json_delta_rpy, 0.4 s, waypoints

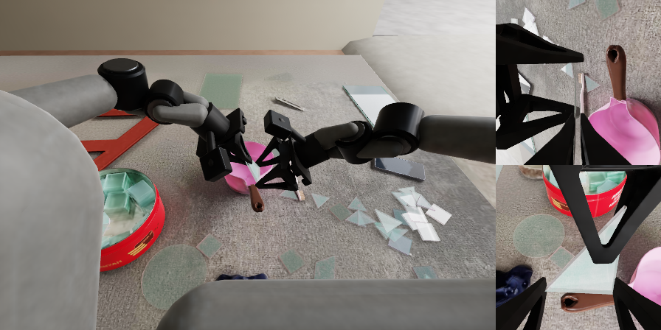R 400 29 230, 1 81 -58, 100 -1 0, 56. L 416 58 254, 1 -59 -81, -5 81 -59, 4. Base. Camera 62 59 603, 70 -1 -72, -1 -100 0

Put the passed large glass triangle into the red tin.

{"right": {"position": {"x": -0.7, "y": 0.4, "z": 0.6}, "rotation": {"roll": 0.2, "pitch": 0.0, "yaw": 0.2}, "grip": 0.80}, "left": {"position": {"x": -0.5, "y": 0.1, "z": -0.6}, "grip": 0.00}}
